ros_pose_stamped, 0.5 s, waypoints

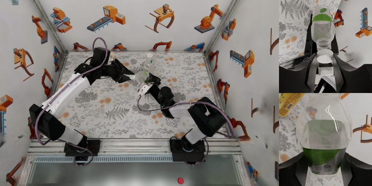R 359 -72 190, 81 58 5, 34 -55 76, 54. L 310 24 283, 44 -67 -60, 38 -47 80, 31. Camera -168 -19 944, 49 -1 -87, -1 -100 1
right_pose: {position: {x: 0.3595, y: -0.0724, z: 0.1895}, orientation: {x: 0.506, y: 0.467, z: 0.720, w: 0.092}}
right_gripper: {position: 0.0545}
left_pose: {position: {x: 0.3098, y: 0.0239, z: 0.2828}, orientation: {x: 0.849, y: 0.283, z: 0.113, w: 0.432}}
left_gripper: {position: 0.0310}

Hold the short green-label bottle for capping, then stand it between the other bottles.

right_pose: {position: {x: 0.3594, y: -0.0724, z: 0.1893}, orientation: {x: 0.506, y: 0.466, z: 0.720, w: 0.092}}
right_gripper: {position: 0.0507}
left_pose: {position: {x: 0.3158, y: 0.0171, z: 0.2739}, orientation: {x: 0.853, y: 0.282, z: 0.108, w: 0.426}}
left_gripper: {position: 0.0203}
